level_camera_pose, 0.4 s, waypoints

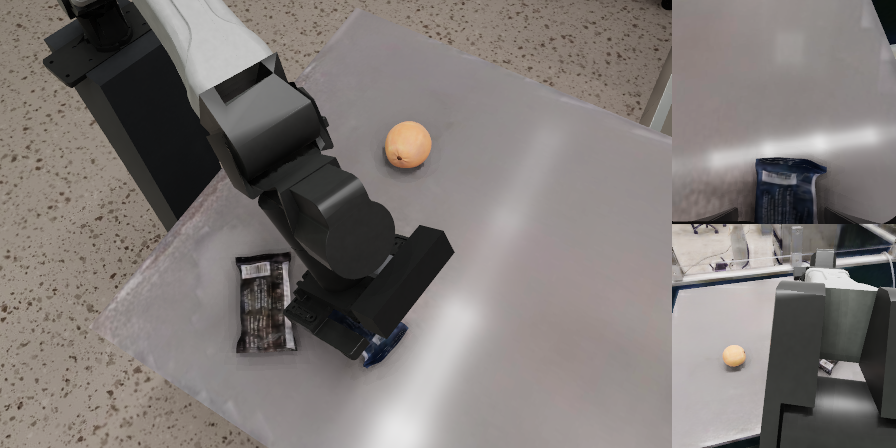R 28 532 170, 48 80 -37, -64 2 -77, 74. Camera 556, 1 89 46, 100 -1 0
R507633292548580463436502423074

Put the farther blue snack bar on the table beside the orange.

R507636292546581464436502423074
